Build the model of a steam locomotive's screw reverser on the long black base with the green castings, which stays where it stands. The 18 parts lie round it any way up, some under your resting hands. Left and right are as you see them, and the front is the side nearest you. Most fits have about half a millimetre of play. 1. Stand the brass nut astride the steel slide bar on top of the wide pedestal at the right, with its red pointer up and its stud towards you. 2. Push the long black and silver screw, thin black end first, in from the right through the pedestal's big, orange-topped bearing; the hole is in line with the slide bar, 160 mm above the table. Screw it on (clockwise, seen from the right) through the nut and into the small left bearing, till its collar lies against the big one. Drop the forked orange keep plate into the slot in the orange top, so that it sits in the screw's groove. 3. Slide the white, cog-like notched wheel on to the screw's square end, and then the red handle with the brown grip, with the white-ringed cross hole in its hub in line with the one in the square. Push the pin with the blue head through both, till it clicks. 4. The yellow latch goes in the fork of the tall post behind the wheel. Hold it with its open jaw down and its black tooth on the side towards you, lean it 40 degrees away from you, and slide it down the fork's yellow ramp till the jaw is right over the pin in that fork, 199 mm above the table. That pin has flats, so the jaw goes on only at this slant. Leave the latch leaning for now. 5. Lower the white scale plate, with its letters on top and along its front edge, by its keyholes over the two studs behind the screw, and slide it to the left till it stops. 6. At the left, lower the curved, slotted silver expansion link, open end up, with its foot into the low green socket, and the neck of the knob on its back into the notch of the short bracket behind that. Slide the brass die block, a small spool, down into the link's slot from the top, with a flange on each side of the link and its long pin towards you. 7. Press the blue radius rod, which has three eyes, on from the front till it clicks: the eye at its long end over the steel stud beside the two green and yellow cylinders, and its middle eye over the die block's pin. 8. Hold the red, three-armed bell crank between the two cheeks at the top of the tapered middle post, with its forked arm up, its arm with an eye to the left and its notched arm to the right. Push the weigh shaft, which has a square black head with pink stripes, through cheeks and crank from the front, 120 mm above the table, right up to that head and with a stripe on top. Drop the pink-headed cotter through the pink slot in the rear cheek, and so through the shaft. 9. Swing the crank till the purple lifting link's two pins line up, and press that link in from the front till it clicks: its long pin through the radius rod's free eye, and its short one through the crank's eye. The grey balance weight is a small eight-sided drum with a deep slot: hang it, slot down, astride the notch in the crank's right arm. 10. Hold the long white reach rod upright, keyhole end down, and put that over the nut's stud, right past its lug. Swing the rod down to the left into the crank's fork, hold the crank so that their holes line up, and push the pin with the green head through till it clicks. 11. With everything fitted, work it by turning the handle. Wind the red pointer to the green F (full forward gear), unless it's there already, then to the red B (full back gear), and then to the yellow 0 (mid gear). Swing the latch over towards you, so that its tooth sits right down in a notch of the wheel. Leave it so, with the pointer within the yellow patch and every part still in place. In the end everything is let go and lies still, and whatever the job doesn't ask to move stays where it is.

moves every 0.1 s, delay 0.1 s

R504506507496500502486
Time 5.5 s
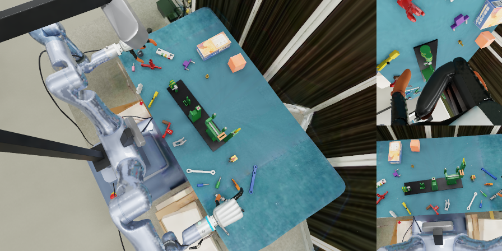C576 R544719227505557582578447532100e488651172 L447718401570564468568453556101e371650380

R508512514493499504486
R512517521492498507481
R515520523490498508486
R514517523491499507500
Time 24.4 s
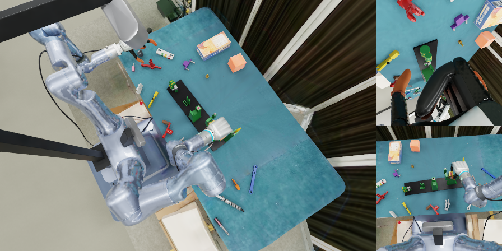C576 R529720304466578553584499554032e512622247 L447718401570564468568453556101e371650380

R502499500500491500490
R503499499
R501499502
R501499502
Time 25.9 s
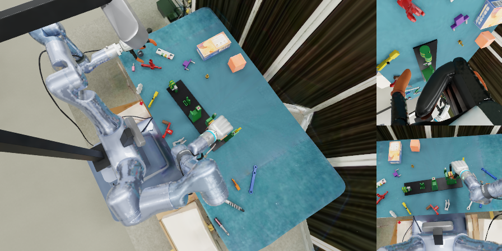C576 R529721304462578550578499562032e513622242 L447718401570564468568453556101e371650380

R500500500
hold
hold
hold
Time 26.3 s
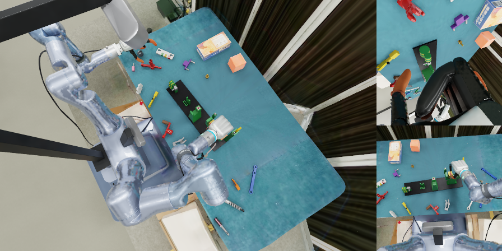C576 R530721304461578549578499562032e513622242 L447718401570564468568453556101e371650380

R499499499
R499497498500501500490
R499497499501504500490
R500499500501507500490
R499500501500504500490
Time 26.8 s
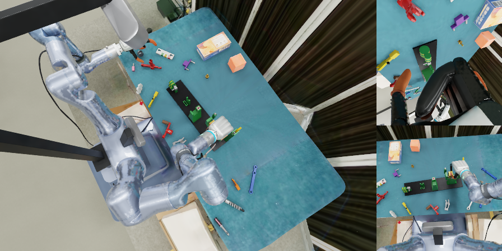C576 R530720304464578551581499559032e513621243 L447718401570564468568453556101e371650380

hold
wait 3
R500501501
R500503500
R500505500
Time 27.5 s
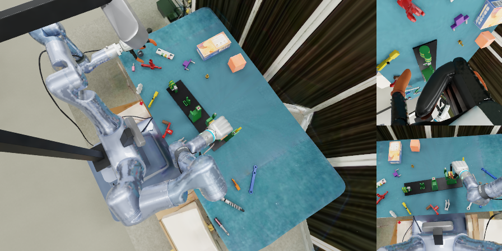C576 R529721304464578552582499557032e513622245 L447718401570564468568453556101e371650380

R501506499
R500500500
hold
hold
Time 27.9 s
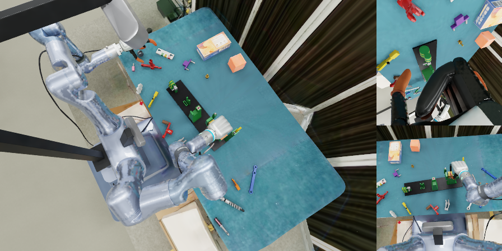C576 R529721305465578552582499558032e513623245 L447718401570564468568453556101e371650380

hold
hold
R501499499
R501498498
R499498498
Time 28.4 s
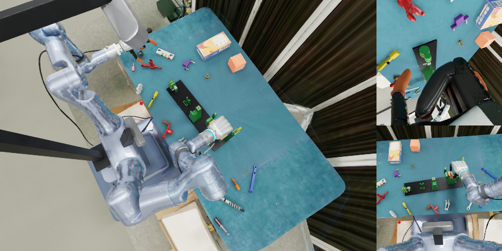C576 R529721304464578552582499557032e513622245 L447718401570564468568453556101e371650380

R498499498
R498500498
hold
hold
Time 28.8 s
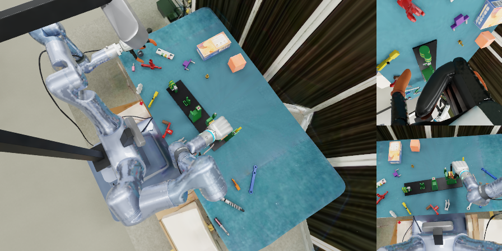C576 R529720304465578552582499557032e513622245 L447718401570564468568453556101e371650380

hold
R499502500
R499504500
R500505499
R499507499
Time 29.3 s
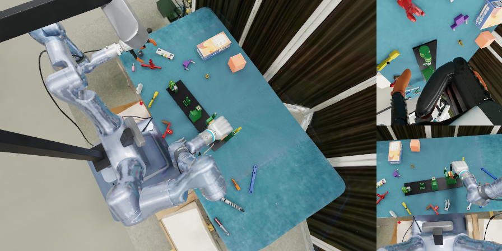C576 R529720304465578552582498557032e513622245 L447718401570564468568453556101e371650380

R499506498
R500500500500500500490
hold
hold
